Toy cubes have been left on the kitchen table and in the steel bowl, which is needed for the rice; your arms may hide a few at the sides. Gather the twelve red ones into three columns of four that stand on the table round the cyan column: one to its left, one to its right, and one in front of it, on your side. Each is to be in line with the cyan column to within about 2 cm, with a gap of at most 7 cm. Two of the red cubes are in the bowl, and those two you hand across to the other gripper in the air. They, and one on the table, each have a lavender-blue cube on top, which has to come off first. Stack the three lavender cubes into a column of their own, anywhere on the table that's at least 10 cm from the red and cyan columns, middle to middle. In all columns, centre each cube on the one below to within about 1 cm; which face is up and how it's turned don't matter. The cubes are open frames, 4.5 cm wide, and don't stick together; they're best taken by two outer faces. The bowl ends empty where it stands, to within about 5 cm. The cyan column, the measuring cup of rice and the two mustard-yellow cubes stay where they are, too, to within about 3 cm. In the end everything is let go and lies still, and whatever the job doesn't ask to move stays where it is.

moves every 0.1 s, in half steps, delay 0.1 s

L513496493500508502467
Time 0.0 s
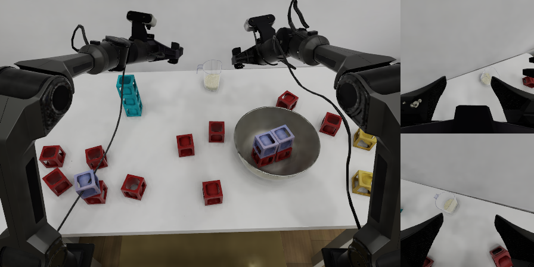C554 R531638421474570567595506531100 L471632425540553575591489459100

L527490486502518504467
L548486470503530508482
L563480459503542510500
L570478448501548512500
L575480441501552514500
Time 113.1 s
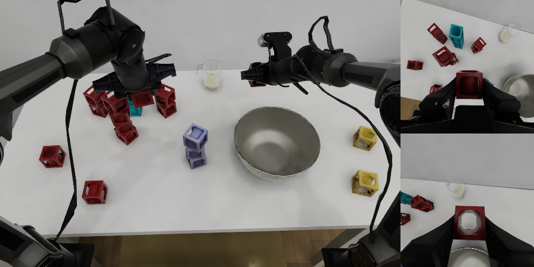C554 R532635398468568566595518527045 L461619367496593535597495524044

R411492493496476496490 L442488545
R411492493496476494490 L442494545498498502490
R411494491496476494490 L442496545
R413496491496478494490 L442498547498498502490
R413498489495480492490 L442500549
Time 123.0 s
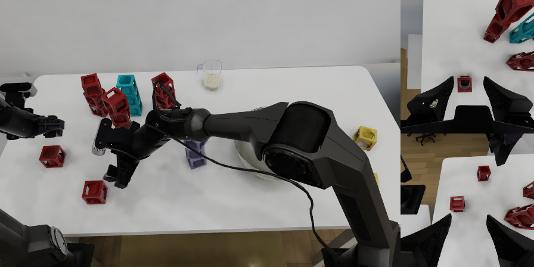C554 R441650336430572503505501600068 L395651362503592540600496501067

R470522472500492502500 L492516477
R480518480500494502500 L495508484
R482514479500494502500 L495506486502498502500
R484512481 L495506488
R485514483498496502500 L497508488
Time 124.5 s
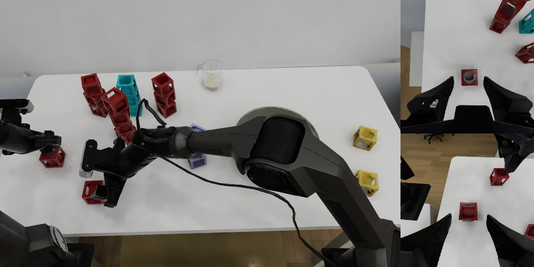C554 R433656328429570499497498600068 L392656355500591541600499502067

hold
R498502496
hold
hold
hold
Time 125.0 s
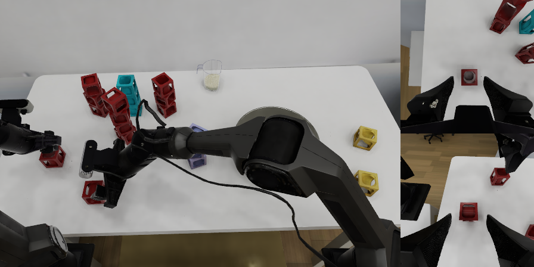C554 R433656328429570499497499600068 L392656355500591541600499503067

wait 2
R492522499498500500500 L504522502498498502500
R484540499 L506542501
R484538499498498500500 L504542502498496502500
R484536499 L502542504
R484528501 L501538506
R484524501 L500538504
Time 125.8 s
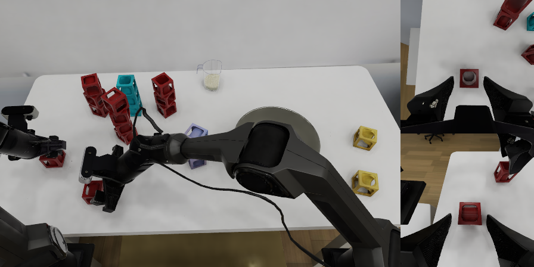C554 R430663328429571497497501600068 L392662355498591541600500505067

R486522501 L502532504
R488518503 L502528502
R490514503 L502526502
R490514503 L504524502
R492514503 L504524502
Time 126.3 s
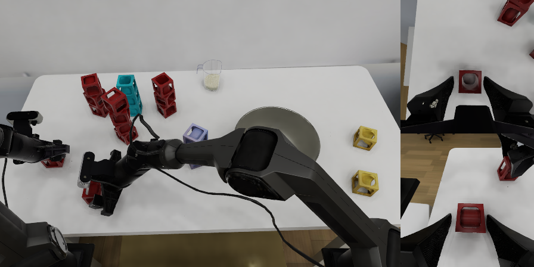C554 R428668328429571497496501600068 L392667356498591542600500506067

R492514501 L504524502
R494508502 L504520500
R496502502 L504514500
R498498502 L506508499
R498498504 L506508499
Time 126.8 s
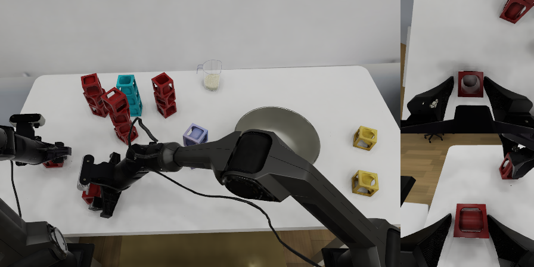C554 R427670327429571497496501600068 L392670356497591542600500505067

R498498504 L506508498
L504508498
L504506498
L502502500
L502502500
hold
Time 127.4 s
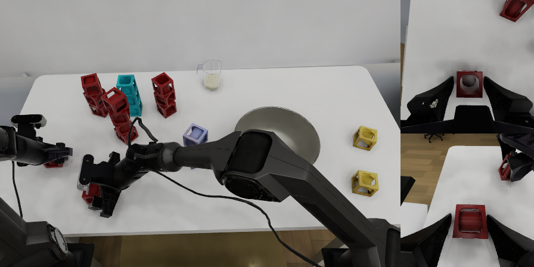C554 R427670328429570497496500600068 L392671356498591541600500505067

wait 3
R500500500498500500460 L500500500500500498460
R500500498498500500460 L500498500500500498460
R500478498498500500468 L500494500500500500467
R500458498500500500476 L498488500500500500476
R506432501498504500476 L496478502500500500476
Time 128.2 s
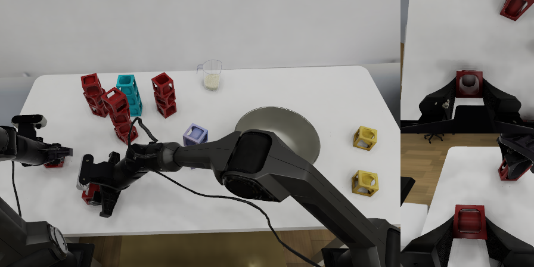C554 R427670328429570497496500600045 L393671356498592540600500505044

R511408507498508500476 L496470502502500500476
R511412507498508500490 L497468506
R527424516498512496490 L499460508
R542432527496514494490 L499452508
R553438536496518494490 L501436514506504498490
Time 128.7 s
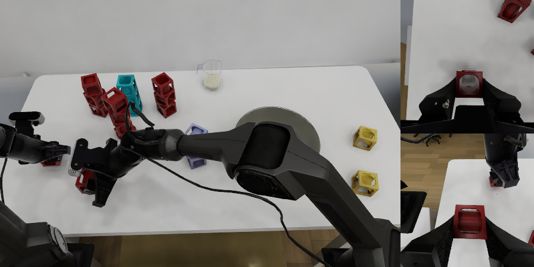C554 R428655329429570501501501600045 L392667355498592540600501504044

R560440543496520494490 L504426520508508495490
R562444543496520494490 L509426533509512493490
R563448539496518494490 L514428543507514493490
R565450539496520494490 L518430547507514493490
R567452537498520494490 L520430546507514493490
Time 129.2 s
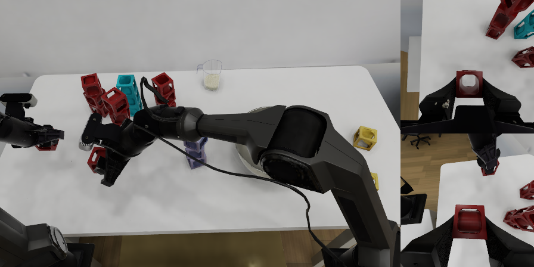C554 R438644337432573508514503599045 L393654361503590544600498498044

R568454540498522494490 L526430544505514494490
R568456544498524494490 L528430544504516496490
R566462551498528494490 L528428542504516496490
R565466555498530494490 L528428542502516498490
R559472561498532494490 L527436538502514498490
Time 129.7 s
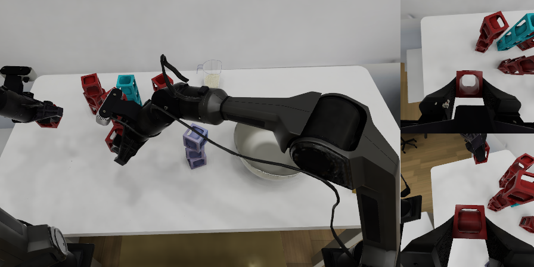C554 R450635345436575517530504595045 L398642371511588546599495487044

R558474565499532494490 L527446534500512500490
R552476572500534496490 L525456532498510500490
R547472576502536498490 L523460534496510500490
R543472581502536500490 L523462534496510500490
R541474581504538500490 L523464534496512500490
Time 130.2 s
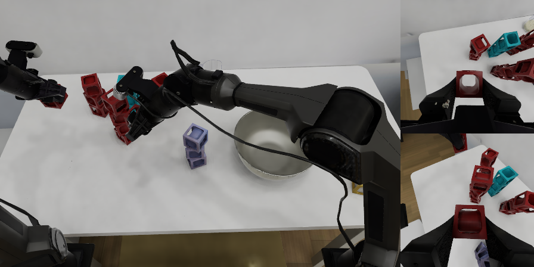C554 R459631358443577530550503586045 L403633379515588545597495478044

R539480583504538500490 L525466536496512502490
R537488583504538500490 L525468538496510502490
R537494583504538500490 L527472538496510502490
R537494583504538500490 L527474538496510504490
R527496558502526500490 L520482524496506502490
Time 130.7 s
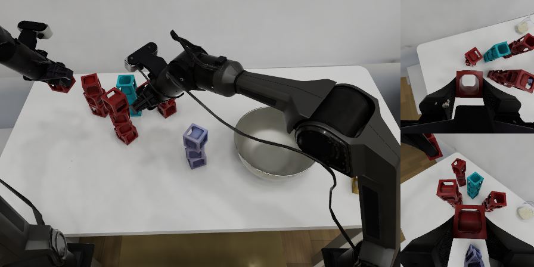C554 R465628374452575546570501572045 L408627387517589541595496470044

R527496554502524502490 L518486523498506502490
R524496552504522502490 L516488523498504502490
R524496552504524502490 L516486525498506502490
R521496538504518500490 L511488515
R521496534502514500490 L511488511
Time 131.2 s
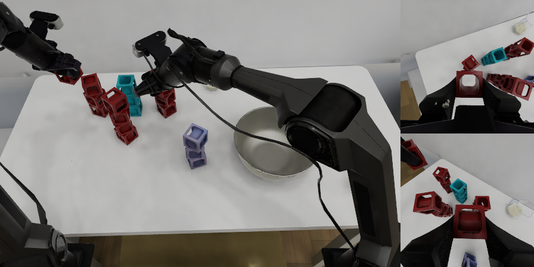C554 R468627384458573555580501560045 L412626393517590539594497466044

R519496531502514500490 L511490511498502502490
R519496531502514500490 L511490513
R518498529504514500490 L509490511
R518498527504512500490 L507490509500502502490
R518498527502512500490 L507490507
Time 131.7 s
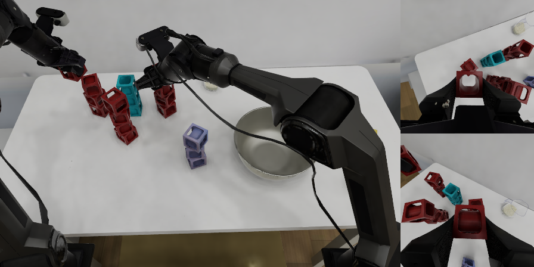C554 R470627389462572559584500554045 L414626395517591538593498464044

R516496527502510502490 L507490509
R516496525502510502490 L507490507500502502490
R514498519502508500490 L504490506
R511498513502506500490 L502490502
R511498509 L502490500
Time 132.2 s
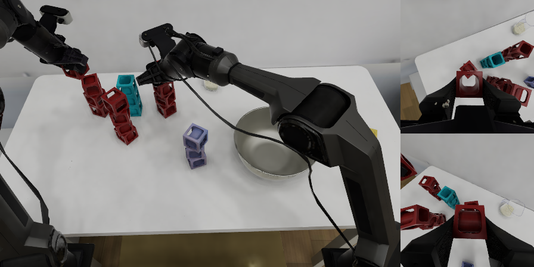C554 R471626392464571561586501550045 L415626397516591538593499463044

R511498507 L500490500
R509498507 L500490500
R511498507 L500492500
R509498507 L500494500
R506498505 L500496500
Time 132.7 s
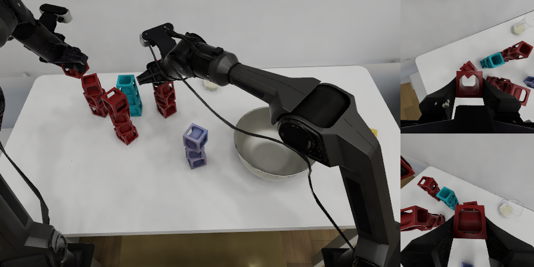C554 R471626393465570562587501549045 L415625397516591538593499463044

R504498502
hold
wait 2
R491512517 L505518512
R482522530502498498490 L508532521
R479528538 L510542527
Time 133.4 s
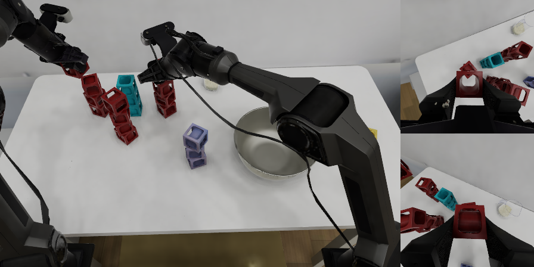C554 R471627394465570562588501548045 L415625397516591537593499463044

R481530532 L506542530
R484526525 L504534526502496500490
R486518519 L502526522
R489516511 L501522516
R492516505 L499520512
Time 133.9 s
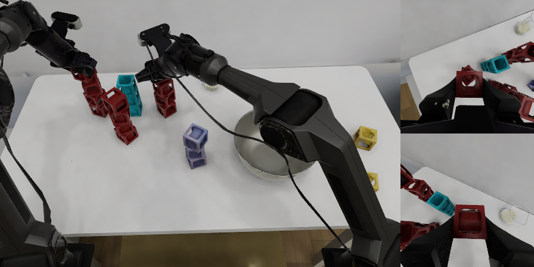C554 R468632401466570563587499548045 L417632401516592536593498463044

R494518502 L499520510
R494520504 L499524508
R494522504 L499528506
R494518504 L499524506
R494514502 L500518504
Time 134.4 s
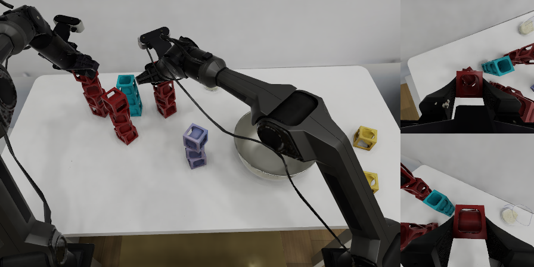C554 R468635401466571562587499549045 L417635402516591537593499464044

R494508502 L500512504
R494506501 L500510504
R494504501 L500508504
R494504501 L500508504
R496504500 L502506504
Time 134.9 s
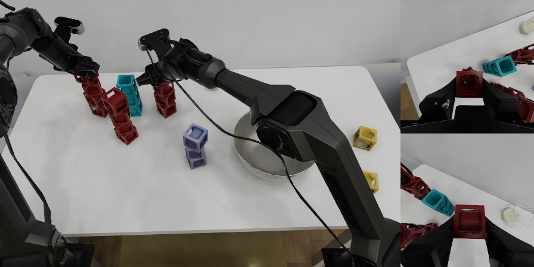C554 R468636401466571562587499549045 L417636402515591537593499464044

R498504500 L502504502
hold
hold
hold
hold
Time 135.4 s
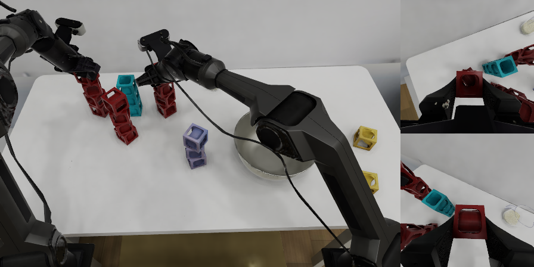C554 R467636401465570562587499549045 L417637402516591538593499464044

R500500500500500500524 L500500500500500500524
R500500500500500500524 L500500500500500500524
R503486494500500500518 L500484498500500500518
R507472489 L500468496
R511446483 L499442494
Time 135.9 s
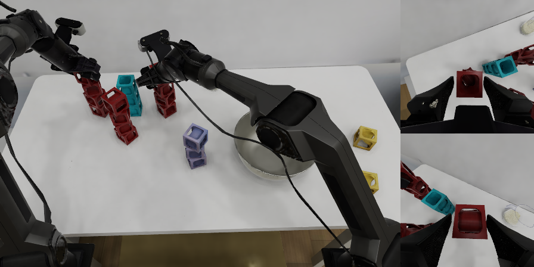C554 R468636401465570562587499549068 L417637402516591538593499464067

R514420477 L497418490
R514408475 L495404484502500502500
R512404473 L492402481504498504500
R512404471 L490404479506498503500
R513406467 L488406477508496503500
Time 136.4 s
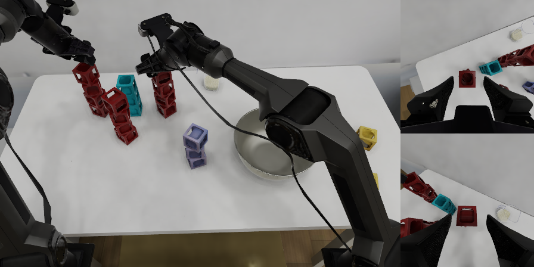C554 R470623399466570562588500548068 L418621402517590540593500463067

R508434473 L488436481506496503500
R502460480 L489464487
R497480486 L489486491
R497488488 L489492491
R497488488 L489492493
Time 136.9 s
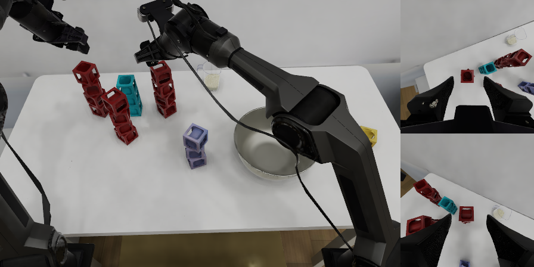C554 R472614397466570563588500548068 L418612401516588544593502464067

R495488488 L489492493
R497490490 L491492493
R499490494 L496492496
R500492498 L498494498
hold
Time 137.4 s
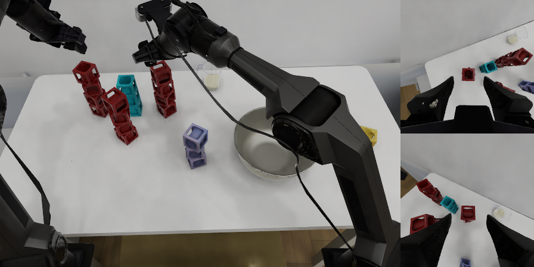C554 R471613395466570562587500549068 L416612400514589544593502465067

hold
hold
hold
hold
hold
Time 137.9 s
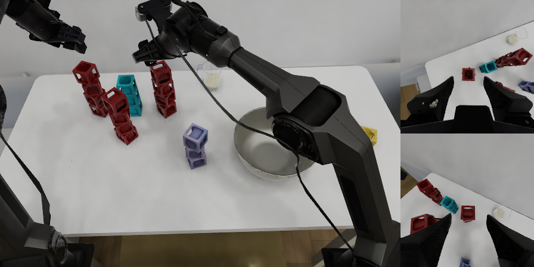C554 R472613395466570562587499549068 L416611400514589544594502465067

hold
hold
hold
hold
hold
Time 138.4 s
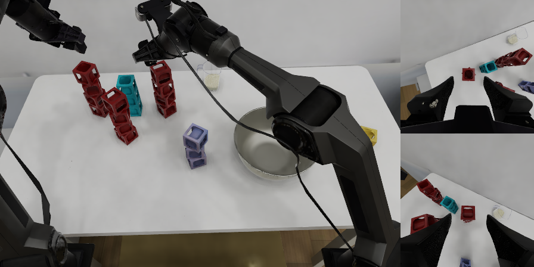C554 R472612395466570562587499549068 L416611400514589544594502465067

hold
hold
hold
hold
hold
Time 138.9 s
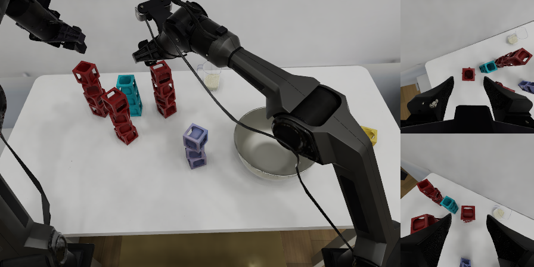C554 R472612395466570562587499549068 L416611400514589544594502465067

done
